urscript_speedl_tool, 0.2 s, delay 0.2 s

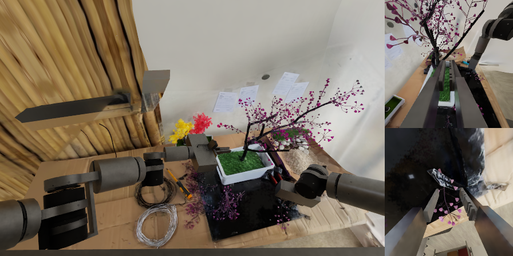R 424 861 315, 0 100 1, 93 0 -36, 31. L 130 590 426, 93 27 26, 27 -1 -96, 6. Base. Camera 911, -1 73 68, 100 1 0

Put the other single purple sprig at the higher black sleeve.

speedl(in_tool([0.000, -0.002, 0.010, 0.00, 0.01, -0.03]), a=5) # right
rq_move(157) # right
speedl(in_tool([0.000, 0.000, 0.000, 0.00, 0.00, 0.00]), a=5) # left
rq_move(236) # left
set_base([0.000, 0.000, 0.00])
